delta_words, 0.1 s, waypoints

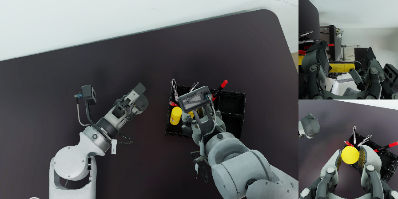R 104 899 243, -33 60 73, 91 1 41, 32. L -22 913 289, 66 -1 75, -1 -100 -1, 64. Camera 1164, 0 96 28, 100 0 0

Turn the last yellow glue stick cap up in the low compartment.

R left 2 down 31 near 3 tipnear 1 close 32 L up 1 tipaway 0 close 1
